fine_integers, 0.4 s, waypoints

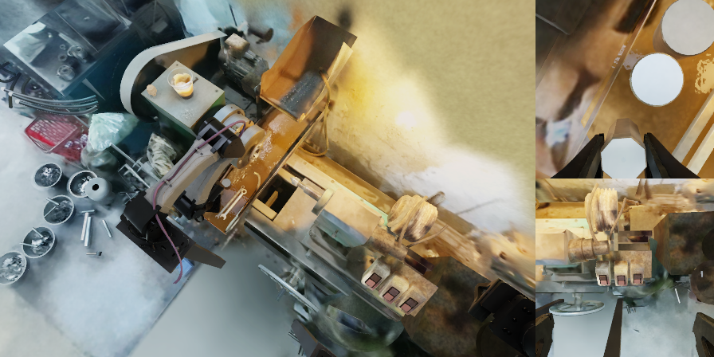R 276 -357 312, 47 0 -88, -1 -100 0, 90. L 188 331 -235, 34 20 -92, 50 -87 0, 24. Camera 72 -23 819, 28 21 -94, 60 -80 0
27556,-35736,31240,30468,-137,7543,8956,18775,33100,-23543,-28801,-7715,-5867,2437

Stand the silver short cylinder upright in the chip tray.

27552,-35730,31240,30469,-136,7544,8960,19281,33093,-24765,-28793,-7604,-6313,0
